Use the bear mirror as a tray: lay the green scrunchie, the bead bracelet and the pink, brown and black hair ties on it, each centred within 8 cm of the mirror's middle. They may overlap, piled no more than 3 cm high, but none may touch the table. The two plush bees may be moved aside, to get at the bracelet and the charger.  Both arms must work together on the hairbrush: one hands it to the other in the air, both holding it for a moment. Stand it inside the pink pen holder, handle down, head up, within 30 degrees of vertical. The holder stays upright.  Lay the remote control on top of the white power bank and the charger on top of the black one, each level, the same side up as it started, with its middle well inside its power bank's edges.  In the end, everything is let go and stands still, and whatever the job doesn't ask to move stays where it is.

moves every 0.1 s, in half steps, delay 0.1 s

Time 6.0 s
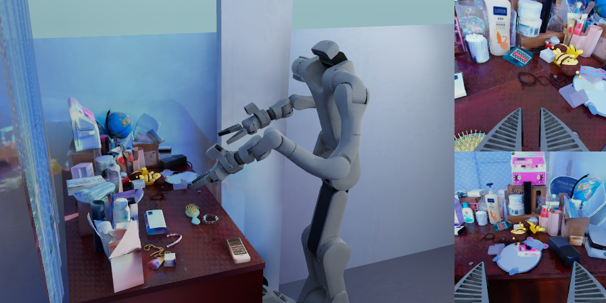C520 R492669767412537469467501595118e652626800 L463691680425559530527486595024e604656645

L399514559482488484500e357462570
L417512556486490486500e382456563
L433506548489492489500
L454506539493494491500
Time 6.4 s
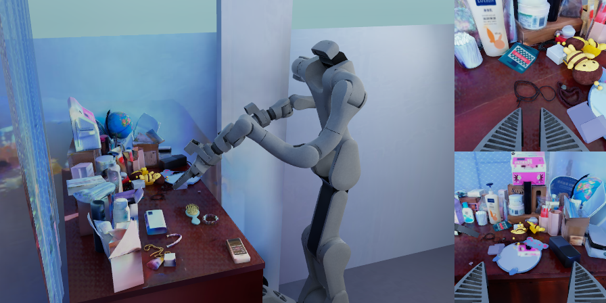C520 R492669767412537469467501595118e652626800 L442696691431572513516497599024e575650659

L468502528495496494500
L484500512
L492498503
L498498497
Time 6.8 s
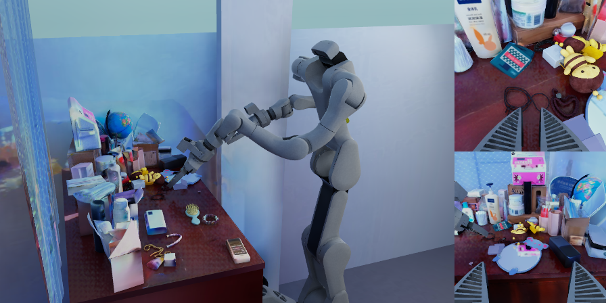C520 R492669767412537469467501595118e652626800 L437697696434575510514499599024e567646666

L498498497
L498498497
L498498497
L498498497
L498498497
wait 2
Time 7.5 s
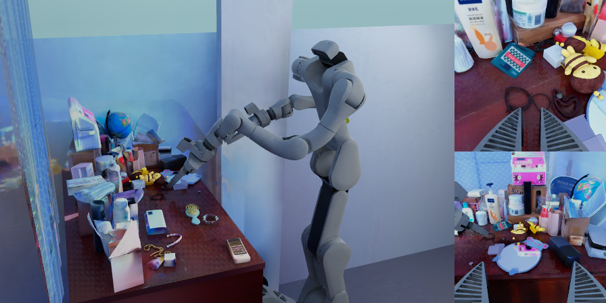C520 R492669767412537469467501595118e652626800 L437697696434575509514500599024e566645666

L478506502
L458516505
L446520509498498501500
L442522510
L461526508
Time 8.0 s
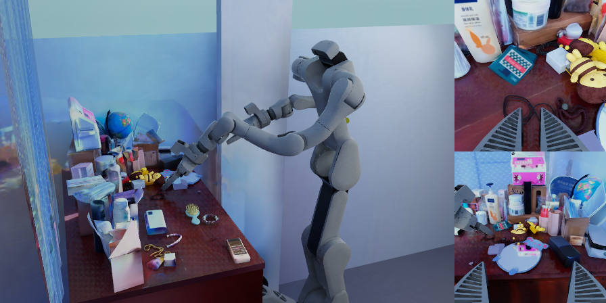C520 R492669767412537469467501595118e652626800 L429701697434575508513501599024e562641667

L480528503
L495526504
L500518503
L501512504e499494486
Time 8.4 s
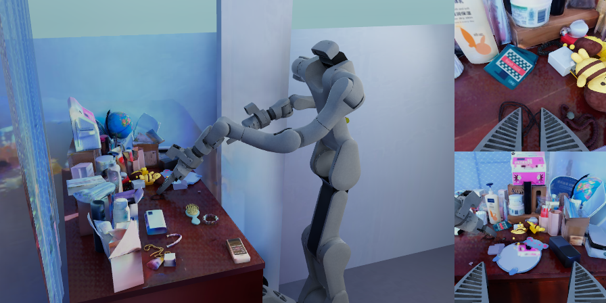C520 R492669767412537469467501595118e652626800 L425706697433574508512501599024e559638668

L502512503e499494486
L500508490
L500506497
L502504503
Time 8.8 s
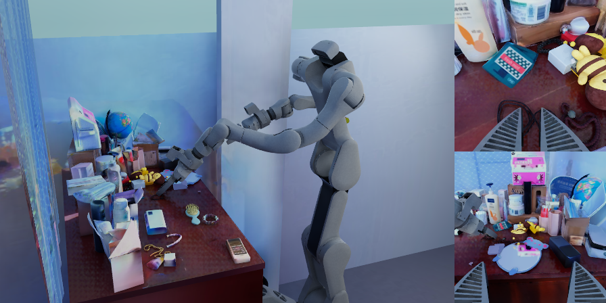C520 R492669767412537469467501595118e652626800 L425707697433574507513501599024e559637666

L502504503
L502504503
L502504503
L504504505
L504504505
L502504503
L502504503
L502504503
L504504505
L504504505
L502504503
L502504503
L504506505
L505508503
L504508502
L504508502
L505508503
